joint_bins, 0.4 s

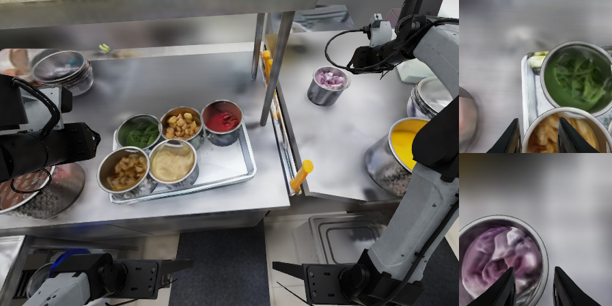R joints -13 132 121 -40 -11 -14, 591 -381 141, 64 5 -77, 8 -100 0, 32. L joints 4 54 54 -49 -5 -6, 267 314 208, 64 13 -76, 21 -98 0, 32. Camera 56 0 551, 47 2 -88, 2 -100 -1

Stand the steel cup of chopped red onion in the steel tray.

126 151 135 144 127 127 84 128 128 128 128 128 128 83
